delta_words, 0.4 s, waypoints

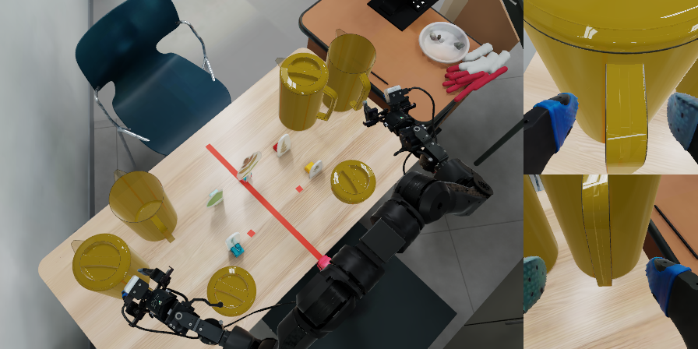R 341 1188 706, -36 41 84, 92 1 39, 63. L -334 1195 167, -76 45 48, 53 -1 85, 58. Camera 1415, 0 93 36, 100 0 0

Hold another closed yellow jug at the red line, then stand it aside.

R right 0 open 1 L left 3 down 3 away 1 tipnear 1 close 58
